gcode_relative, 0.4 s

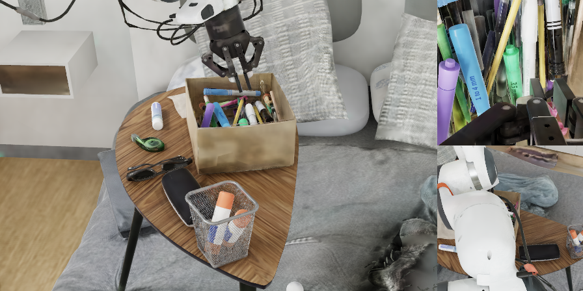R 756 244 140, 29 -9 -95, 96 2 29, 15. Camera 656 -1123 820, 3 86 -52, 100 -4 -1

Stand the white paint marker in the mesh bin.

G91 G1 X5.9 Y-2.0 Z-19.4 A4.3 B0.2 C2.3 S15.7
